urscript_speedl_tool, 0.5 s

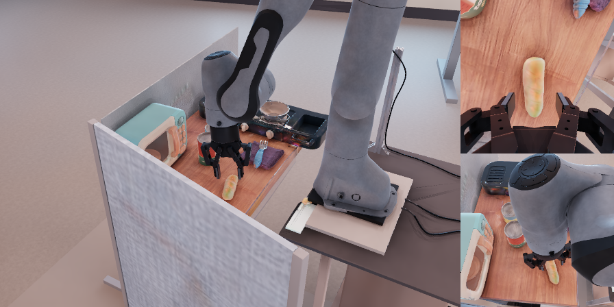R -4 803 1030, 9 99 -14, 98 -11 -18, 51. Camera 864, 0 58 81, 100 0 0

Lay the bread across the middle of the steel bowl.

speedl(in_tool([0.007, -0.004, 0.038, 0.00, 0.00, 0.00]), a=5)
rq_move(101)
